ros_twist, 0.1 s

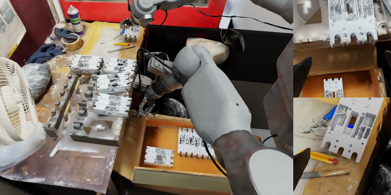R 644 -448 336, 25 -56 -79, -93 -36 -4, 100. L 551 37 356, 53 -2 -85, -3 -100 0, 90. Camera 457 451 990, 8 -58 -81, -99 -13 0

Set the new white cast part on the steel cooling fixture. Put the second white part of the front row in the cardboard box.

right_twist: {linear: {x: 0.010, y: -0.040, z: -0.018}, angular: {x: 0.00, y: 0.01, z: -0.19}}
right_gripper: {position: 0.100}
left_twist: {linear: {x: 0.073, y: -0.006, z: 0.015}, angular: {x: -0.01, y: -0.01, z: 0.02}}
left_gripper: {position: 0.091}
